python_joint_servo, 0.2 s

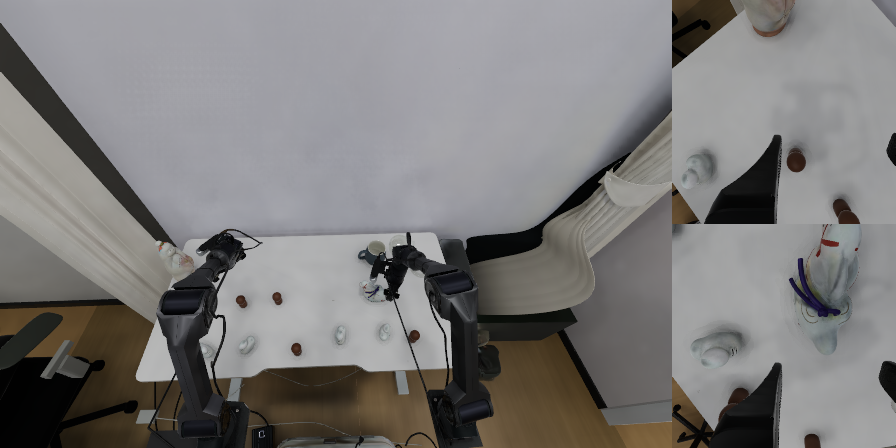R joints 9 130 -82 4 48 -62, 395 -224 107, -5 3 -100, 94 -35 -5, 84. L joints 1 121 -86 31 49 -70, 456 383 197, 21 37 -90, 79 -61 -7, 90. Camera -54 11 1057, 63 -3 -78, -5 -100 1
right.servo_j([0.151, 2.260, -1.429, 0.062, 0.835, -1.081])
right.gripper.move(0.084)
left.servo_j([0.020, 2.120, -1.495, 0.538, 0.863, -1.228])
left.gripper.move(0.090)

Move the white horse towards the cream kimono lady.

right.servo_j([0.178, 2.259, -1.433, 0.150, 0.769, -1.146])
left.servo_j([-0.034, 2.112, -1.459, 0.526, 0.871, -1.269])
